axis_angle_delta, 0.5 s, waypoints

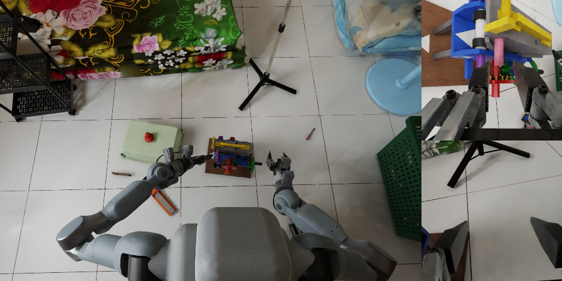R 440 -274 200, 84 -5 -53, -9 -99 -6, 69. L 414 54 244, 42 -68 -60, -7 -68 73, 24. Camera 59 51 1515, 32 0 -95, 0 -100 0

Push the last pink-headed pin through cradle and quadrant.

right position: 7.6 -15.2 -8.7; rotation: 0.06 0.44 -0.89 27.1; gripper: 6.8
left position: 0.0 0.0 0.1; rotation: -0.93 -0.01 0.36 0.2; gripper: 2.5
